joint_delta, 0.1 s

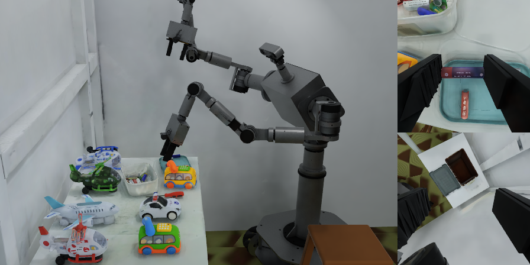R joints 59 54 -120 65 -132 146 -12, 416 -404 373, 31 3 -95, 65 -73 19, 72. L joints -36 95 -80 -42 0 108 -28, 635 167 73, 41 -3 -91, -9 -100 -1, 49. Camera 1057 1743 766, -32 -88 -34, -94 34 0

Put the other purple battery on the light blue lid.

L498513486540477520503496
